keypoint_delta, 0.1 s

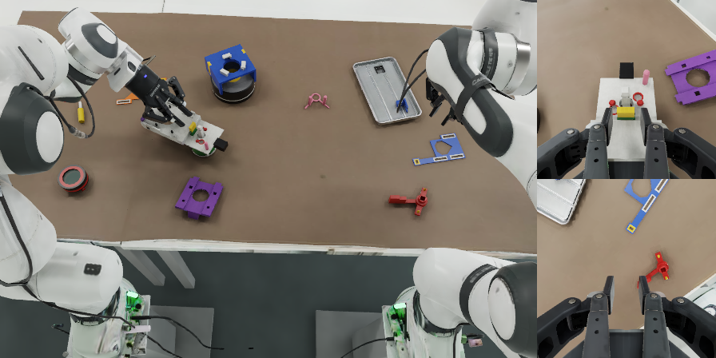R 409 785 554, 0 100 0, 69 0 -72, 30. L -207 918 632, 66 68 -30, -44 2 -90, 34. Camera 1031, 2 90 44, 100 -2 0

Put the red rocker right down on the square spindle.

R500500500497500503503500497 L515468503500501503496502495
